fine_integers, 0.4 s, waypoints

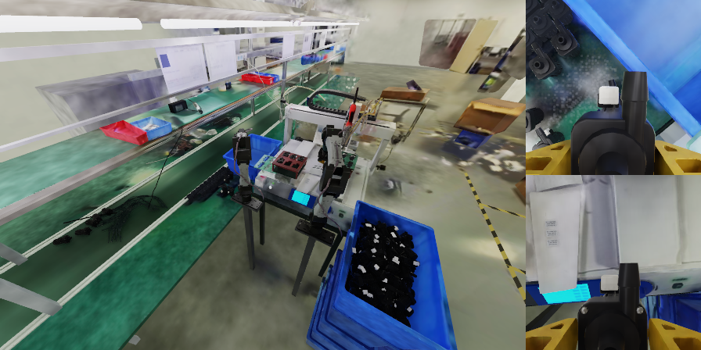R 279 -165 433, 40 -7 -91, -7 -100 5, 39. L 256 436 284, 27 30 -91, 76 -65 1, 40. Camera -639 -262 1052, 66 38 -64, 50 -87 0
27920,-16467,43315,30149,-913,6299,3945,25571,43578,28394,-26513,-12286,-5720,3963

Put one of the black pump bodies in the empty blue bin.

21632,-31343,45045,29843,-1152,5691,2834,33712,45784,27971,-26631,-12164,-5427,2734
